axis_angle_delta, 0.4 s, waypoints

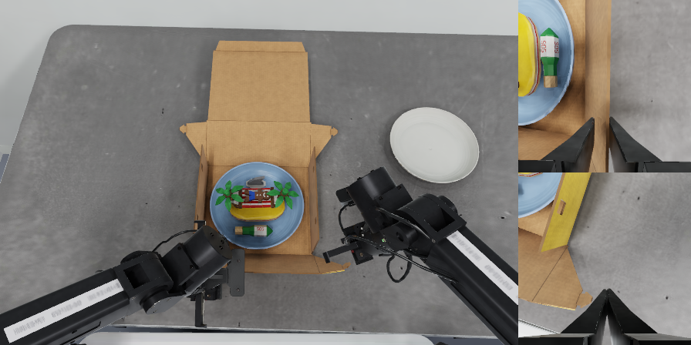R 219 -183 123, 19 8 -98, 33 -94 -1, 0. L 185 72 81, 31 -27 -91, -95 1 -32, 12. Camera -1 -2 848, 45 0 -89, 0 -100 0

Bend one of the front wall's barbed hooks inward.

right position: 0.0 0.0 0.0; rotation: 0.27 0.91 -0.30 0.1
left position: 4.3 0.1 1.6; rotation: 0.04 1.00 -0.05 16.3; gripper: 1.0
